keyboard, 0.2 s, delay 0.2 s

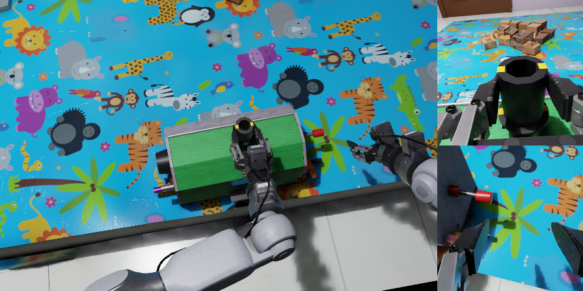R 367 1158 460, -24 77 60, 93 0 37, 66. L 62 1091 464, -19 27 95, 98 0 19, 44. Camera 1605, 0 93 36, 100 0 0

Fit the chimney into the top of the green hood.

L> w1 x44
